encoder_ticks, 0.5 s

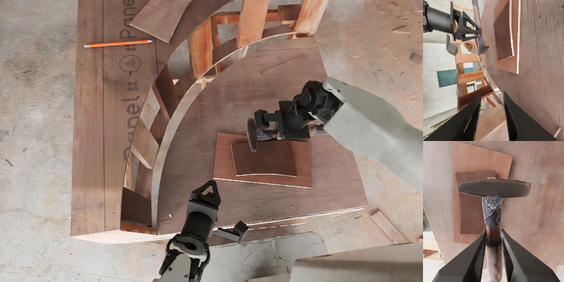R joints -16 -27 47 97 47 -45 77, 449 -44 -131, 3 15 -99, 100 -4 2, 28. L joints -43 37 -14 -120 -69 3 6, 302 172 -90, 78 -41 -48, -46 15 -88, 42. Camera 163 240 618, 35 -11 -93, -13 -99 7
1868,1740,2582,3151,2578,1530,2928,28,1559,2467,1883,686,1267,2087,2113,42

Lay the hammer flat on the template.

1964,1798,2551,3117,2630,1568,2880,0,1483,2480,1928,629,1344,2125,2113,43
